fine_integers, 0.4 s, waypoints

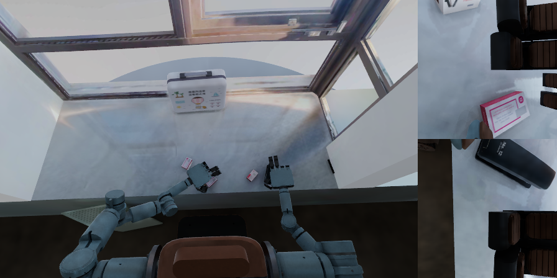R 409 -361 58, -6 -18 -98, -90 44 -3, 142, tips -78 -43 123, -124 -202 93, -100 -216 88, -14 -82 62, 5 -92 52. L 417 7 34, 7 1 -100, 79 -61 5, 85, tips -76 65 114, -92 162 114, -70 176 111, -12 83 62, 8 92 54. Camera 77 -5 1244, 44 0 -90, -3 -100 -2
40927,-36106,5774,15809,-25334,1858,14233,-7816,-4319,12348,-12411,-20192,9335,-9950,-21551,8786,-1414,-8164,6153,538,-9169,5240,41714,722,3382,27948,13857,1053,8548,-7604,6524,11362,-9248,16168,11441,-6957,17595,11111,-1212,8300,6249,822,9221,5388

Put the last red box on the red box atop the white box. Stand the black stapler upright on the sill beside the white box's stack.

41064,-36230,2710,15874,-25146,1977,10912,-7443,-5085,12079,-11530,-18861,10493,-8802,-19686,10370,-1414,-8166,6159,539,-9182,5277,41716,410,1696,28011,13748,1079,6100,-7289,7221,10878,-8616,14810,11557,-5996,15333,11342,-1205,8231,6099,822,9180,5276
